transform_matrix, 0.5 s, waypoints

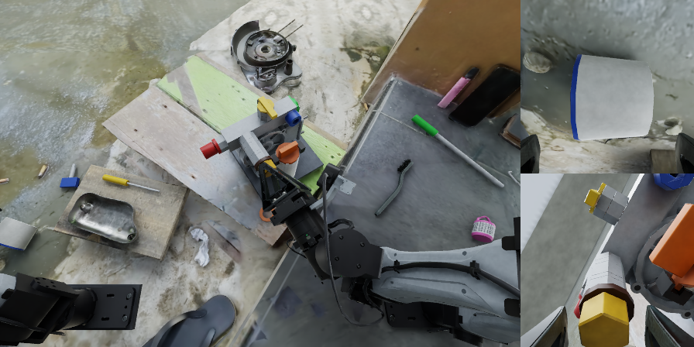R 228 -22 289, 86 50 2, 27 -42 -87, 51. L 167 665 110, -14 -16 -98, 96 -28 -9, 86. Camera 54 0 692, 39 0 -92, 0 -100 0
right matrix: 0.428 0.268 0.863 0.228 -0.754 -0.420 0.504 -0.022 0.498 -0.867 0.022 0.289; gripper: 0.051
left matrix: 0.255 0.956 -0.143 0.167 0.947 -0.277 -0.162 0.665 -0.195 -0.094 -0.976 0.110; gripper: 0.086

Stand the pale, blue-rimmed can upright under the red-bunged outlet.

right matrix: 0.450 0.260 0.854 0.227 -0.734 -0.436 0.520 -0.019 0.508 -0.861 -0.005 0.278; gripper: 0.050
left matrix: 0.281 0.949 -0.144 0.159 0.937 -0.303 -0.172 0.645 -0.207 -0.087 -0.974 0.064; gripper: 0.085
